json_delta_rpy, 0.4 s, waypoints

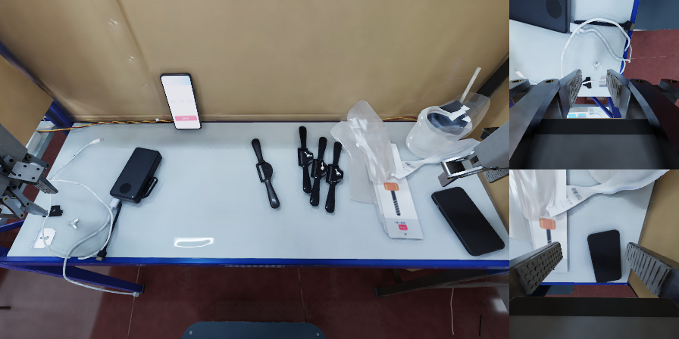R 476 -438 97, 8 -7 -99, 6 -100 8, 81. L 416 386 124, 0 14 -99, -100 0 0, 36. Camera 232 -21 545, 51 2 -86, 1 -100 -2

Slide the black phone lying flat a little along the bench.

{"right": {"position": {"x": 42.6, "y": -43.4, "z": -37.4}, "rotation": {"roll": -9.8, "pitch": -9.0, "yaw": 8.8}}, "left": {"position": {"x": -0.9, "y": 0.8, "z": -2.3}, "rotation": {"roll": -0.1, "pitch": 0.4, "yaw": 0.0}, "grip": 0.48}}
